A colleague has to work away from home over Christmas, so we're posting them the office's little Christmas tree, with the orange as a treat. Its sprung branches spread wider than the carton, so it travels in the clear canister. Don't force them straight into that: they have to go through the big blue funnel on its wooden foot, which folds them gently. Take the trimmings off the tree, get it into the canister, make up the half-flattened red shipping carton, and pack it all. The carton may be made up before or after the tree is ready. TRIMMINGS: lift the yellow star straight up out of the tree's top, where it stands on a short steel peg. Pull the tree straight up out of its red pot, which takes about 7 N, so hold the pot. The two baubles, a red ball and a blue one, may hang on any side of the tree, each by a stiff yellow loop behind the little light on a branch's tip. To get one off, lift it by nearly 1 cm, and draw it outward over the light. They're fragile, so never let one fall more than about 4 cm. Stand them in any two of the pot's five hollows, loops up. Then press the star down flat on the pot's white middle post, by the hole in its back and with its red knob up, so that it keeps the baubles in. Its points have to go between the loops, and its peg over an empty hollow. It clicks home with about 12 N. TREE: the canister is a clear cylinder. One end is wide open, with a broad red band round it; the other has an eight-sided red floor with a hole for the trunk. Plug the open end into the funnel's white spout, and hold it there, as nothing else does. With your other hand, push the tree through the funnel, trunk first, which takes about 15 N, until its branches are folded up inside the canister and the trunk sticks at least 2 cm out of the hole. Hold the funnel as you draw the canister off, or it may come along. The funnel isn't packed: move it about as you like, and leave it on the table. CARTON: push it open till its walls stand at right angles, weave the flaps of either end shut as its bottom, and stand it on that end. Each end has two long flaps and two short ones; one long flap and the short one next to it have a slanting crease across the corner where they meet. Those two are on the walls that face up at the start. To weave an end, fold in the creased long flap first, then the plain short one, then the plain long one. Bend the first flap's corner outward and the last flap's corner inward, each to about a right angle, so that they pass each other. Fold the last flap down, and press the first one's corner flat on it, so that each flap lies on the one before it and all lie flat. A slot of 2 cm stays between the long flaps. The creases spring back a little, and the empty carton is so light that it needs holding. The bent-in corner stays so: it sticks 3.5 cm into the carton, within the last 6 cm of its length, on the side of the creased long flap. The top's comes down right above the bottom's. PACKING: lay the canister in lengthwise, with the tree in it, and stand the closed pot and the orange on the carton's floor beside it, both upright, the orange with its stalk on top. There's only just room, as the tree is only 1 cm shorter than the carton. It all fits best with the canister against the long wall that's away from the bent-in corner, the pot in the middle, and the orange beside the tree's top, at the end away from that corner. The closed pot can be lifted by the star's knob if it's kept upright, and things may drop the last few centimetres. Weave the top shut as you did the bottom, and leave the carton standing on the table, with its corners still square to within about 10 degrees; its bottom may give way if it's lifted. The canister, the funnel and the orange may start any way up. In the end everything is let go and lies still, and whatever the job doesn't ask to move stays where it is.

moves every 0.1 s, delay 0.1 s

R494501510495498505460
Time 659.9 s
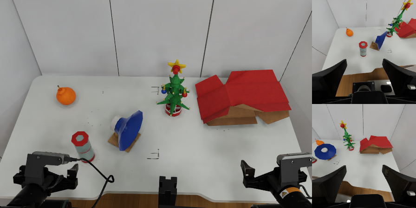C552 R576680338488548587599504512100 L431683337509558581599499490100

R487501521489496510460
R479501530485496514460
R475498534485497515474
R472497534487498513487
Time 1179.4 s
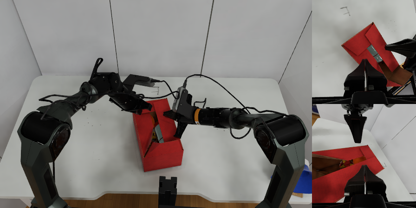C552 R510707400425551542529468590000 L486704399538591519586474456000

R528475510501505504500 L500485503503499498500
R530479511501506504500 L500485503503499498500
R532480511501506504500 L500484504503499498500
R532481511501506504500 L499485503503499498500
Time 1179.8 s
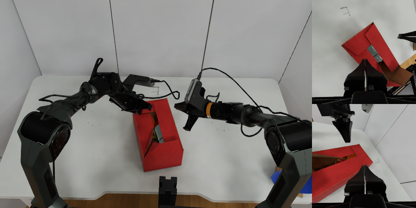C552 R519702404427549548537470588000 L486704399538591519586474456000

R533480512501507504500 L499484504503499498500
R534480512501507505500 L500484504503499498500
R532480512501507504500 L500484503503499498500
R528481511502506504500 L500485503503499498500
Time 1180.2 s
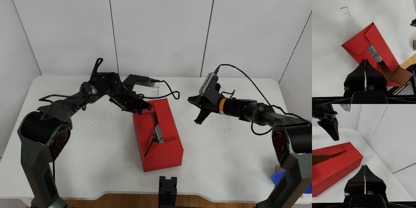C552 R532698409431547555549475583000 L486704399538591519586474456000

R523481510503504503500 L499484504503499498500
R518480509504503502500 L499484504503499498500
R514480507504502502500 L500485503503499498500
R509482505504500501500 L500485503503499498500
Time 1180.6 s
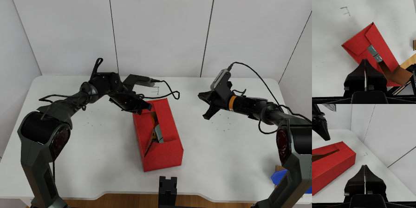C552 R542696413435546561559479578000 L486704399538591519586474456000

R507483504504499501500 L500485503503499498500
R506484504504499501500 L499484504503499498500
R506484504504499501500 L499485504503499498500
R505484504504499500500 L500487503503499498500
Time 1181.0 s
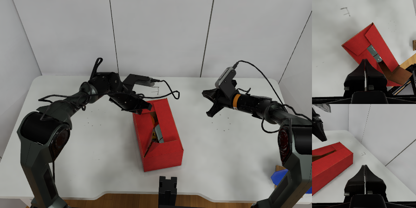C552 R546695414436546562561481577000 L486704399538590520586474456000

R505485503504499500500 L500488503503499498500
R505485503504499500500 L500488503502499498500
R503486502505499500500 L500489503
R500486501505498499500 L500490503
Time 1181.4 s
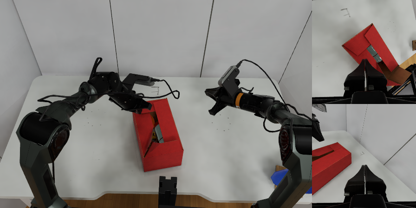C552 R548694415438546563563482575000 L486703399538590520586474456000

R498486500505497499500 L501490503
R498486500505497500500 L501489502
R498487500505497499500 L501490502
R498487500505497499500 L501490502
R498487500505497499500 L501491503
R498487500505497499500 L501491502
R498487500505497499500 L501492502
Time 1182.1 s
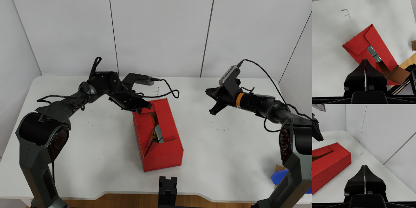C552 R549694415438545564564482575000 L486702399538590520586473456000

R498487501505497499500 L500494502
R498487500505497499500 L500494502
R498489500504498500500 L500494502
R498490500504498499500 L501494502
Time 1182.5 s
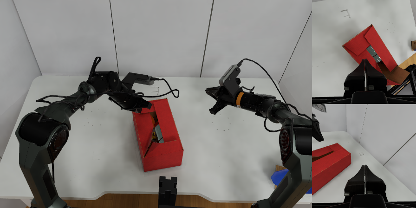C552 R548693415437545564563482575000 L486702400539590521586473456000

R498491500504498499500 L501494502
R498492500503498499500 L501494502
R498492500503498499500 L501494502
R498492500503498499500 L501494502
R498491500504498499500 L500495502
R498492500504498499500 L500497501
R498492500503498499500
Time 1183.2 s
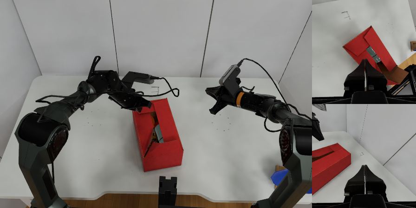C552 R548693415437545564563481575000 L487701400539590522586473456000

R498492500503498499500
R498492500503498500500
R498491500503498500500
R498491500503498499500 L510496489501503501500
R499492501503498499500 L519492479502506502500
R499492501504498499500 L521492476502507503500
R499492500503499500500 L522494471502508504500
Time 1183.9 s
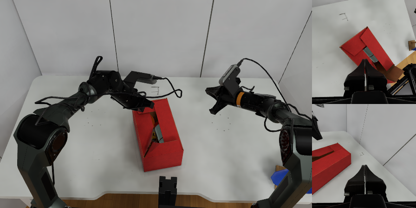C552 R548693415437545564563481576000 L490698397540589522584474453000

R499492500503499500500 L522496469501508505500
R499492500503499500500 L519497472501507505500
R499492500503499500500 L520498470501508505500
R499492500503499500500 L521497468501508505500
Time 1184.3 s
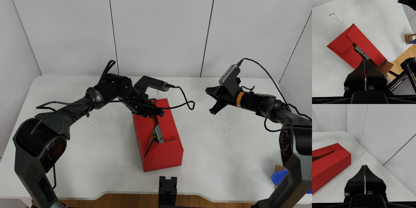C552 R548693415437545564563481576000 L498695388539590521580477445000

R499492500503499500500 L518498473501507504500
R499494500 L518499471502507504500
R499496500 L518499469503507504500
R499498500 L520500464503508504500
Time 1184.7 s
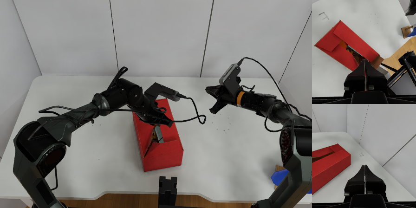C552 R548692415437543564562480575000 L505693379538591519576481438000

L519503461502509505500
L518506461502509505500
L517507461502509505500
L513512469502507505500
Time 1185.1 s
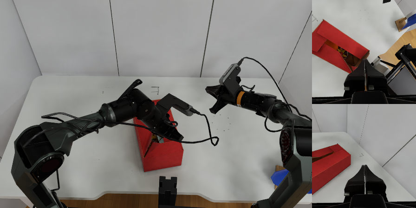C552 R548691415437543564562479575000 L513692366538591517570484430000

L509517476501505505500
L503523488501503505500
L500528496500501504500
L499529501500501504500
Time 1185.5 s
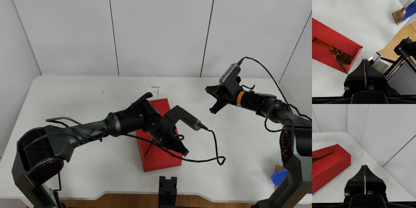C552 R548691415437543564562479575000 L516695358535592516566487426000

L500528503500500504500
L498521510
L496515516
L495511519
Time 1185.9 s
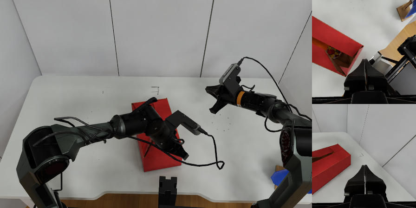C552 R548691415437543564562479575000 L515701359533593515567488427000

L495509521
L499506514
L501506513
L501507513
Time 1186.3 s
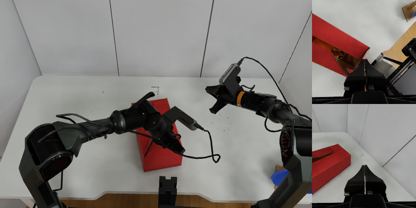C552 R548691415437543564562479575000 L513703364531594515567489427000

L500508513
L501507510
L501508509
L501509510
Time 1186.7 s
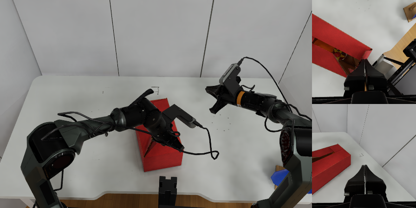C552 R548691415437543564562479575000 L513704367531594515567489427000

L501510511
L501511511
L501509508
L502507506
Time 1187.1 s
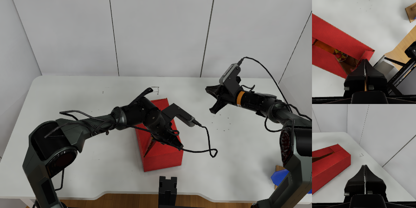C552 R548691415437543564562479575000 L512705369531594515567489427000

L502506504
L502506504
L502505504
L502505504
L502505504
L502505504
L502505504
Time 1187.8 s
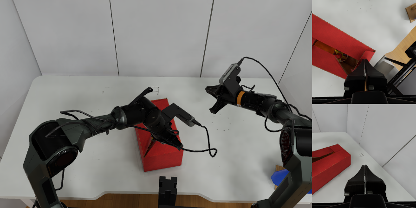C552 R548691415437543564562479575000 L512706369532594515567489426000

L501504503
L501503502
hold
hold
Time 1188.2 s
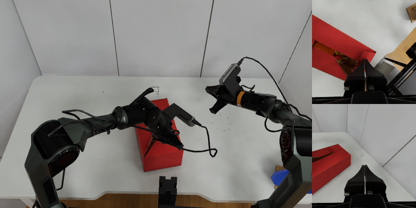C552 R548691415437543564562479575000 L513707370532594515567489426000

L499506504
L498511507
L498516508
L498519507
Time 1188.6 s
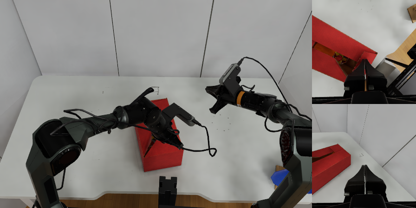C552 R548691415437543564562479575000 L513708372532593516566489426000

L497521503
L497522500
L497517498
L497513497
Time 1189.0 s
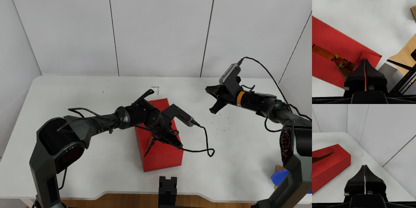C552 R548691415437543564562479575000 L513712374533593516566489426000

L496503496
L496496495
L496491494
L495487493
